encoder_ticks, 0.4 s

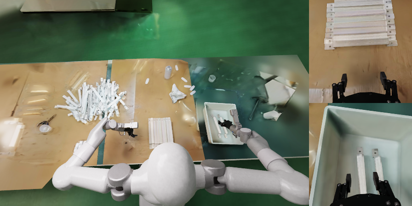R joints 22 106 -68 -101 92 6 8, 353 -520 145, 61 6 -79, 10 -100 0, 45. L joints -41 74 64 -106 -27 13 -57, 319 199 138, 0 -59 -81, -100 0 -1, 70. Camera 69 56 1231, 41 -2 -91, -6 -100 0
2296,3255,1277,897,3092,2112,2140,45,1581,2887,2780,841,1744,2190,1403,70

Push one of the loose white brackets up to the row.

2306,3284,1285,879,3103,2126,2150,46,1581,2887,2780,841,1743,2191,1403,71
